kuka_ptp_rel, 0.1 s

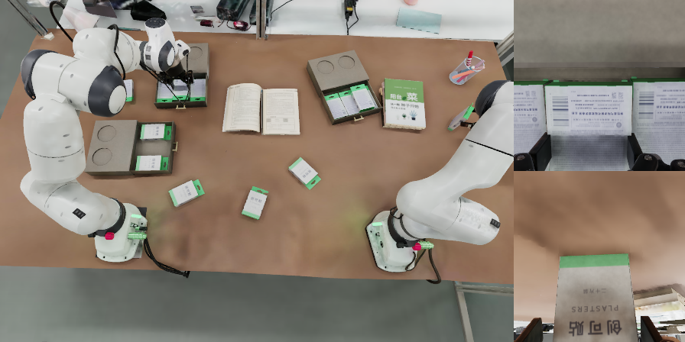R joints -23 52 -42 -96 78 85 32, 485 -890 69, 49 66 -56, -80 60 1, 88. L joints -30 36 16 -105 -13 139 -10, 622 365 37, 0 0 -100, 6 -100 0, 69. Camera -168 -12 1073, 35 1 -94, 3 -100 0

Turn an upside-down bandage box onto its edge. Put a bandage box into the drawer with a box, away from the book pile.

R: PTP_REL {A1 9.75, A2 -4.09, A3 -5.13, A4 -3.49, A5 -5.65, A6 7.71, A7 5.72}
R: GRIP(87.5)
L: PTP_REL {A1 -0.09, A2 -0.26, A3 0.17, A4 0.25, A5 0.25, A6 -0.73, A7 -0.22}
L: GRIP(78.7)
